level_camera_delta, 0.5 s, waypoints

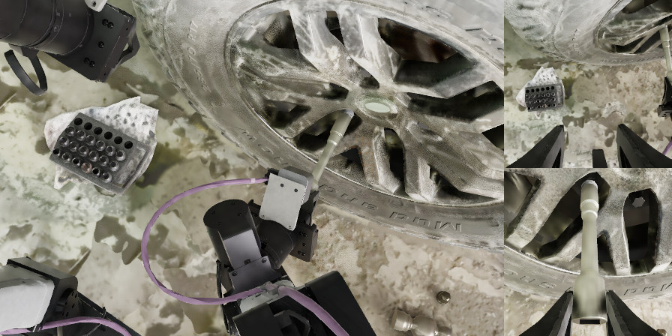R 79 797 261, 50 42 76, 87 -24 -44, 21. L -144 506 338, 27 88 40, 83 0 -55, 35. Camera 1138, 0 93 36, 100 0 0

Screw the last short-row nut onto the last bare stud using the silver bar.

R503501504500499500479 L500499501500499500501
